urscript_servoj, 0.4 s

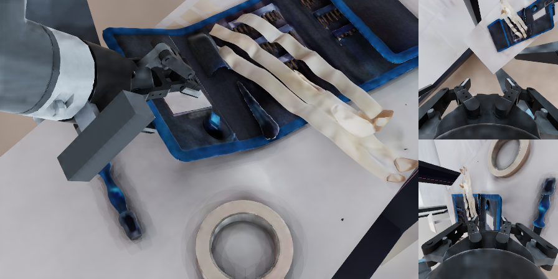R joints -231 -79 146 -135 -59 -38, 361 -281 85, 20 57 -79, -27 -75 -61, 55. L joints -204 -118 115 -88 -89 17, 327 253 408, 1 0 -100, -66 -75 -1, 85. Camera 588 -472 579, -30 34 -89, 75 66 0
servoj([-4.0287, -1.3752, 2.5401, -2.3573, -1.0275, -0.6573]) # right
rq_move(91) # right
servoj([-3.5618, -2.0523, 2.0136, -1.5431, -1.5612, 0.3043]) # left
rq_move(0) # left

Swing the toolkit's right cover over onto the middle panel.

servoj([-3.6549, -1.5368, 2.5137, -2.4796, -1.2215, -0.1867]) # right
